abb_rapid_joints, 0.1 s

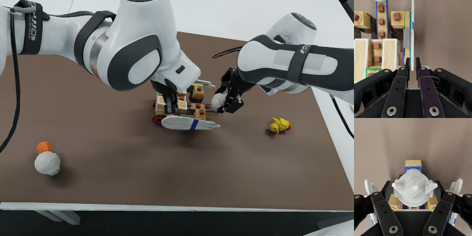R joints 21 -8 -8 -139 19 133 92, 462 -242 110, 0 26 -97, -100 2 0, 72. L joints -25 3 -29 -119 -13 134 48, 378 -77 174, 1 -30 -96, -100 0 -1, 12. Camera 8 11 714, 52 -15 -84, -2 -99 16
T_ROB_R: MoveAbsJ [21.4,-8.4,-8.0,-138.5,19.3,133.4,92.2], vmax, fine, tool0;
T_ROB_R: g_MoveTo 71.9;
T_ROB_L: MoveAbsJ [-24.8,2.6,-28.9,-119.0,-12.7,134.4,48.0], vmax, fine, tool0;
T_ROB_L: g_MoveTo 12.5;

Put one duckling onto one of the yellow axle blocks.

T_ROB_R: MoveAbsJ [21.4,-8.4,-8.0,-138.5,19.3,133.3,92.2], vmax, fine, tool0;
T_ROB_R: g_MoveTo 72.1;
T_ROB_L: g_MoveTo 14.6;
